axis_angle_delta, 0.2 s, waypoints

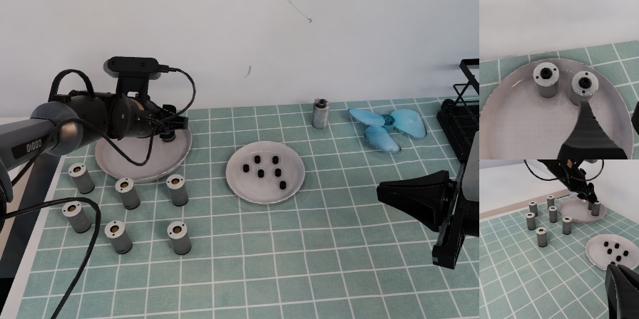R 297 -122 193, 50 81 -32, 85 -52 0, 0. L 557 197 89, 70 -13 -70, -18 -98 -1, 38. Camera 18 36 566, 67 3 -74, -1 -100 -5

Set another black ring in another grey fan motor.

right position: 0.0 0.0 0.0
left position: -2.4 -4.3 1.2; rotation: 0.14 0.85 -0.50 8.8; gripper: 3.8
